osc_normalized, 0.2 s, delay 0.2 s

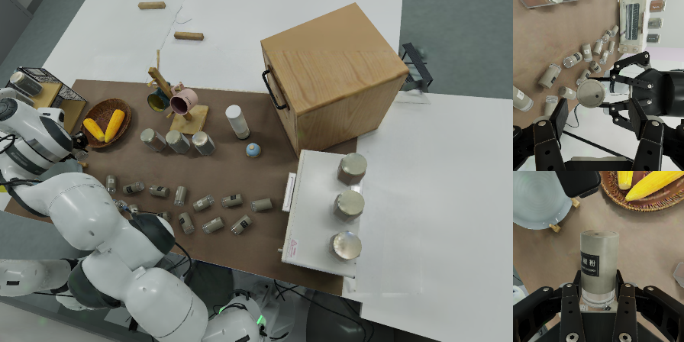R 456 286 245, 5 35 -94, 84 -52 -15, 40. L 497 360 295, -18 -87 -46, -10 -45 89, 67. Camera 246 -572 936, 31 23 -92, 20 -96 -17

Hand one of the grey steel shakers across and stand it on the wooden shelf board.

[-0.007, 0.006, -0.001, -0.001, 0.004, -0.006, 0.98, -0.025, -0.112, -0.055, 0.000, 0.004, -0.006, -0.54]
